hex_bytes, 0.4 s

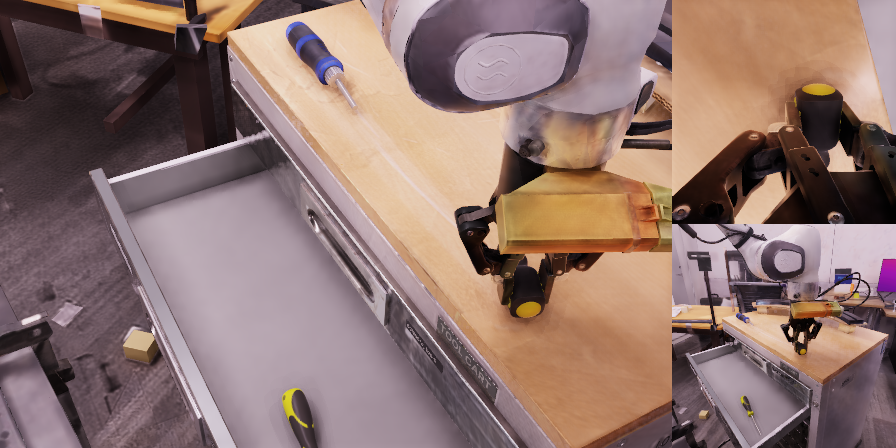R 164 516 473, 1 100 0, -100 1 -5, 31. Camera 539, 0 68 73, 100 0 0

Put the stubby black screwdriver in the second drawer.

8008007F2800800800FFE
